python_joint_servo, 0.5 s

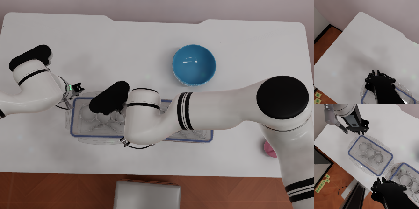R joints 86 108 19 70 84 -57 -133, 254 37 105, 0 9 -100, 63 -77 -8, 13. L joints -46 -91 -41 -77 -48 70 93, 383 238 82, 21 10 -97, 53 -85 3, 15. Camera 160 -8 846, 25 -2 -97, 2 -100 3
right.servo_j([1.509, 1.887, 0.330, 1.228, 1.459, -0.991, -2.330])
right.gripper.move(0.013)
left.servo_j([-0.807, -1.595, -0.717, -1.342, -0.836, 1.228, 1.620])
left.gripper.move(0.015)

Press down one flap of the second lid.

right.servo_j([1.496, 1.933, 0.391, 1.060, 1.463, -0.969, -1.863])
right.gripper.move(0.005)
left.servo_j([-1.010, -1.631, -0.786, -0.966, -1.197, 1.240, 2.296])
left.gripper.move(0.004)
